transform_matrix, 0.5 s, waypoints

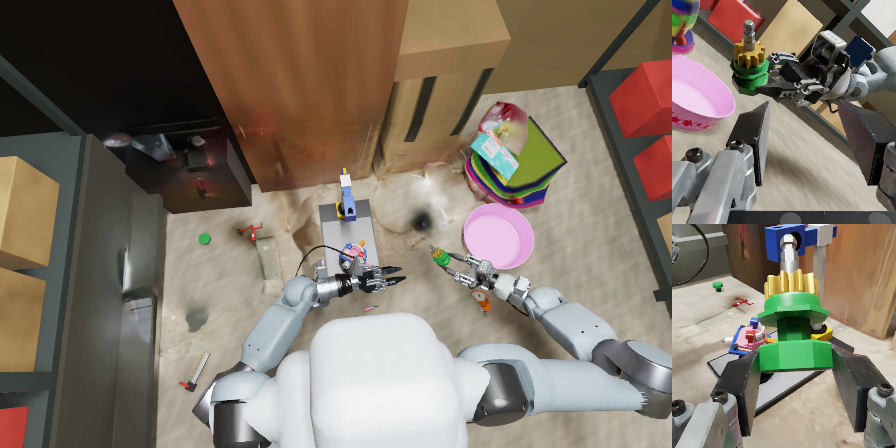R 332 -308 276, 58 78 -24, 80 -59 1, 42. L 294 -159 326, 8 -100 0, -75 -6 66, 43. Camera 51 38 1493, 34 -2 -94, -11 -99 -1
right matrix: 0.135 0.804 0.579 0.332 0.199 -0.594 0.779 -0.308 0.971 0.010 -0.240 0.276; gripper: 0.042
left matrix: 0.653 -0.753 0.082 0.294 0.056 -0.060 -0.997 -0.159 0.755 0.656 0.003 0.326; gripper: 0.043

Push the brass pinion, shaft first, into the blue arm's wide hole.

right matrix: 0.117 0.743 0.660 0.317 0.133 -0.670 0.731 -0.271 0.984 0.003 -0.177 0.288; gripper: 0.028
left matrix: 0.732 -0.678 -0.060 0.253 -0.138 -0.062 -0.988 -0.173 0.667 0.732 -0.140 0.288
